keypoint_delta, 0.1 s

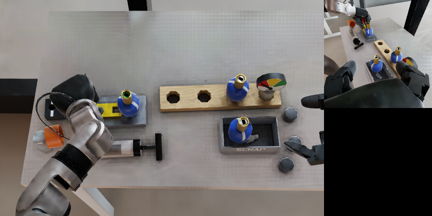R 219 680 258, -82 41 40, 44 0 90, 74, tips -16 38 130, -18 123 127, -47 42 59. L -172 818 353, 20 98 8, -32 -1 95, 13, tips 4 74 122, 6 95 129, 45 42 56. Camera 865, -3 92 39, 100 3 0

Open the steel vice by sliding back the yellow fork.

R500500500498500496502500504t500500500i500499500m500500500 L495501499501500493498500503t500500500i500500500m500500500
